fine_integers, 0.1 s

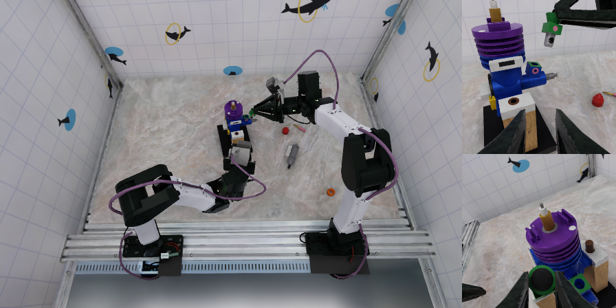R 402 -55 224, 11 96 -25, 93 -18 -31, 20. L 296 -5 165, 98 -18 -9, -18 -98 -2, 23. Camera -174 2 945, 49 4 -87, 0 -100 -4
40172,-5510,22444,-16302,-10341,-9332,2047,29582,-490,16515,22331,-2214,20440,2268

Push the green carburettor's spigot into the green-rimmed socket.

43573,-4958,21979,-15682,-11899,-11238,1363,30255,-794,16721,22179,-1748,20569,2193
